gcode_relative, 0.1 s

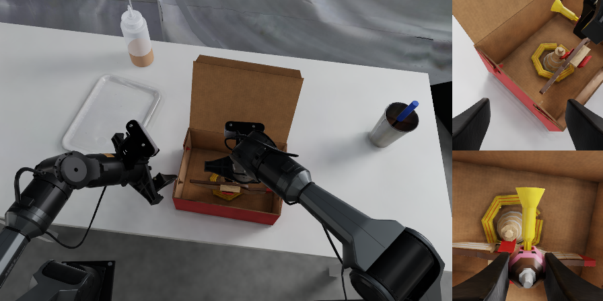R 279 -14 127, 21 4 -98, 11 -99 -2, 28. L 250 155 179, 44 -51 -74, -74 -67 2, 67. Camera -2 14 851, 42 2 -91, 14 -99 5

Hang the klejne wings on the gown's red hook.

T1 G91 G1 X1.2 Y5.2 Z-1.5 A0.0 B0.2 C-0.3 S0.0
T2 G91 G1 X-0.1 Y1.6 Z0.5 A-0.3 B-0.5 C-0.5 S67.5
